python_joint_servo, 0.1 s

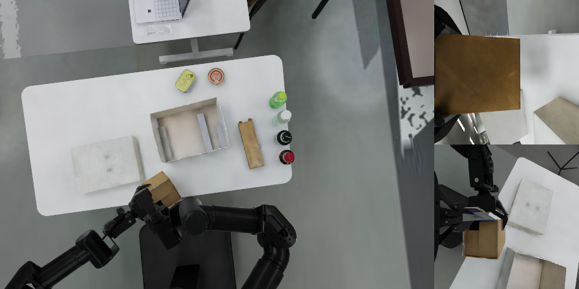R joints -60 -40 68 -124 -150 38 -80, 326 -3 289, 19 33 -92, 45 -87 -22, 0. L joints -18 51 -61 -122 -160 -20 4, 368 -2 146, 48 -76 -43, 88 38 30, 104. Camera 470 -233 1366, 6 -2 -100, -11 -99 1
right.servo_j([-1.054, -0.706, 1.181, -2.167, -2.611, 0.669, -1.392])
right.gripper.move(0.000)
left.servo_j([-0.318, 0.892, -1.060, -2.124, -2.791, -0.341, 0.067])
left.gripper.move(0.104)

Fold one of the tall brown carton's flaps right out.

right.servo_j([-1.066, -0.651, 1.219, -2.173, -2.603, 0.616, -1.427])
left.servo_j([-0.321, 0.893, -1.062, -2.124, -2.789, -0.341, 0.065])
left.gripper.move(0.063)
